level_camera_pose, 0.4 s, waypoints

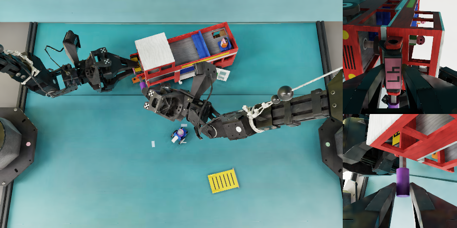R -64 709 276, -75 36 55, 56 80 23, 13. L -106 712 346, 92 18 35, 17 -98 6, 17. Camera 809, -1 96 29, 100 1 0
R484677319425536555556580523013 L473678336592518535517402506017

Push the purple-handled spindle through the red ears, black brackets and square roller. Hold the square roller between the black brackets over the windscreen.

R484674325426537557555581519000 L473678336592518535517402506000
